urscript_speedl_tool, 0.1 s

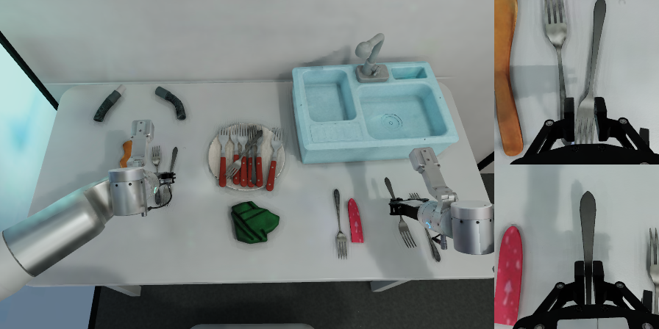R 357 783 297, -7 86 51, 99 0 14, 7. L -219 778 365, -4 85 53, 100 -1 9, 17. Camera 851, 0 89 45, 100 0 0

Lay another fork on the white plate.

speedl(in_tool([-0.003, 0.002, 0.002, 0.00, 0.00, 0.00]), a=5) # right
rq_move(255) # right
speedl(in_tool([-0.008, -0.021, -0.003, 0.05, 0.02, -0.11]), a=5) # left
rq_move(195) # left
